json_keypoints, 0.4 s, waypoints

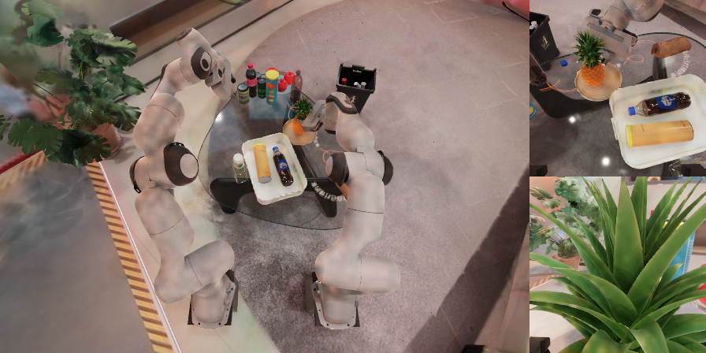R 815 -160 150, 46 81 -35, 87 -49 0, 78. L 722 170 415, 3 -50 -86, -100 -6 1, 77. Camera -172 32 1251, 49 0 -87, 1 -100 0
{"right": {"points": [759.5, -257.5, 192.0, 772.3, -135.7, 149.7, 857.5, -184.1, 149.6]}, "left": {"points": [718.5, 230.7, 518.2, 673.1, 167.2, 414.8, 770.4, 173.4, 414.3]}}

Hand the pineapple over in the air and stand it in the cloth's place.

{"right": {"points": [768.4, -255.6, 187.6, 783.0, -133.5, 146.8, 867.5, -183.1, 146.3]}, "left": {"points": [718.5, 230.7, 518.2, 672.8, 167.2, 414.8, 770.6, 173.4, 414.3]}}
